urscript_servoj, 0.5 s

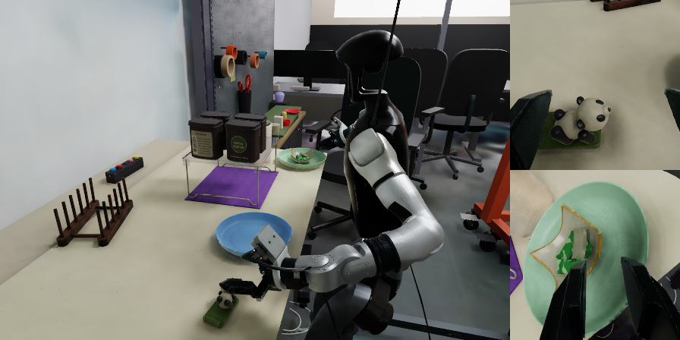R joints 16 -57 -52 31 64 54 29, 184 -470 62, 82 -13 -55, -46 -71 -53, 26. L joints 31 37 35 -7 -43 2 -36, 213 349 68, 94 -12 -30, -13 -99 1, 85. Camera -10 859 506, 31 -87 -38, -94 -34 0
servoj([0.2846, -0.9945, -0.9061, 0.5497, 1.1197, 0.9469, 0.5103]) # right
rq_move(177) # right
servoj([0.5492, 0.6501, 0.6047, -0.1140, -0.7478, 0.0264, -0.6325]) # left
rq_move(2) # left

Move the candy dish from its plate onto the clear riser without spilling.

rq_move(181) # right
servoj([0.6103, 0.6408, 0.6471, -0.0732, -0.7594, 0.0116, -0.6806]) # left
rq_move(0) # left
